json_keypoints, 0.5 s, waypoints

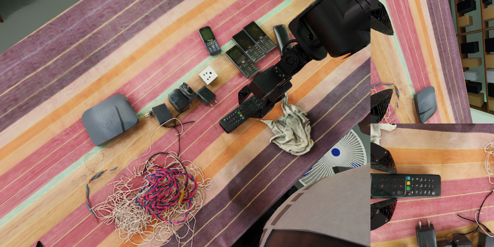R 283 -190 34, 3 37 -93, 100 -6 0, 47. L 371 454 219, 74 -29 -60, -38 -93 -1, 92. Camera 233 114 771, 19 -16 -97, -66 -75 0
{"right": {"points": [279.9, -233.6, 145.7, 249.7, -187.6, 34.0, 316.4, -191.5, 34.3]}, "left": {"points": [282.1, 489.7, 291.5, 350.2, 402.4, 218.7, 392.4, 506.6, 220.1]}}

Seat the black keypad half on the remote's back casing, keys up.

{"right": {"points": [277.2, -233.6, 135.8, 253.0, -188.0, 24.1, 307.5, -191.4, 24.2]}}
